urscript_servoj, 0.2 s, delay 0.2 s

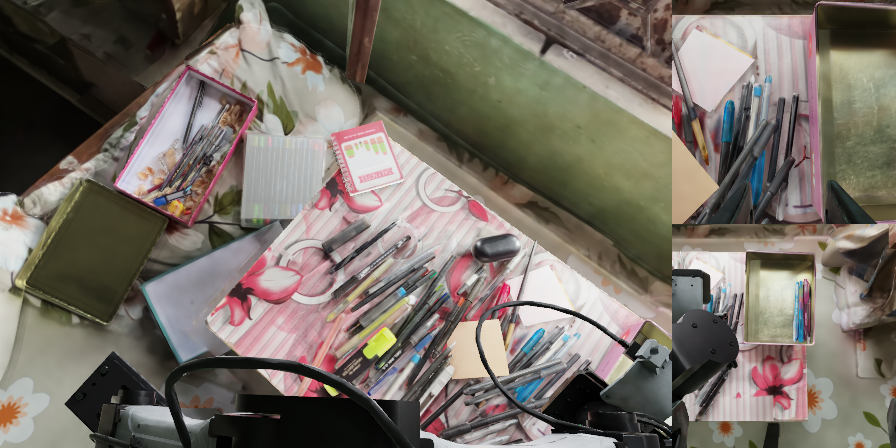R joints -13 78 99 -85 -6 -12, 274 -276 418, 45 0 -89, 0 -100 0, 98. L joints -54 129 98 -35 -24 -48, 358 -149 149, 54 -5 -84, -4 -100 4, 36. Camera 161 77 774, 26 21 -94, 62 -78 0
servoj([-0.2324, 1.3528, 1.7246, -1.4826, -0.1107, -0.2091]) # right
rq_move(0) # right
servoj([-0.9473, 2.2565, 1.7053, -0.6130, -0.4216, -0.8346]) # left
rq_move(161) # left

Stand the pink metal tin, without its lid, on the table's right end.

halt
